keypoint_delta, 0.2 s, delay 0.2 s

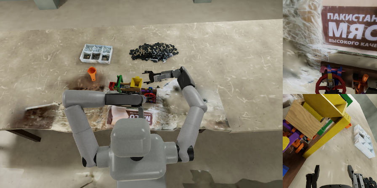R 15 1058 722, -91 39 12, -16 -62 77, 63. L 35 1031 525, 29 84 47, -96 26 12, 16. Camera 1145, -1 88 48, 100 1 0

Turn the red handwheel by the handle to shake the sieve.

R500500500501503497499497504 L512498499507499501494502502
